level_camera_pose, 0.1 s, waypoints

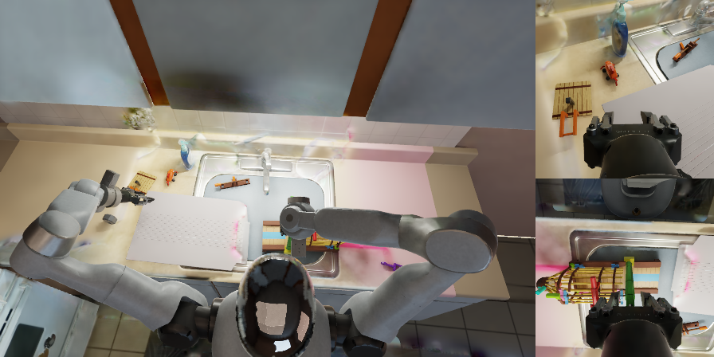R 93 1010 400, 1 96 27, -100 1 2, 38. L -476 1120 597, 31 84 44, 87 -7 -48, 51. Camera 1228, 1 85 52, 100 -1 0
R523752350501596527400501502038 L381780399531584544587493452051

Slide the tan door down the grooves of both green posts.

R523752350501596527400500502038 L369782405526585546590496457052
